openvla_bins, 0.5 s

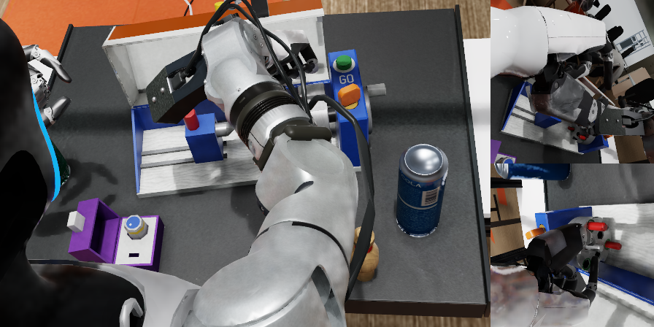R 56 -70 849, 41 64 65, -1 -71 71, 20, tips 11 86 182, 0 122 181, -11 83 117, -28 85 117, -46 87 119. L -186 -77 686, 100 -3 -8, 2 98 -18, 16, tips 6 -87 181, -4 -121 178, -16 -83 118, -33 -83 117, -51 -87 118. Camera 740, -16 -56 -81

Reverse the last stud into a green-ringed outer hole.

130 131 131 131 127 128 50 128 128 128 128 128 128 128 128 128 128 128 128 128 128 128 128 128 128 128 128 128 55 128 128 128 128 128 128 128 128 128 128 128 128 128 128 128
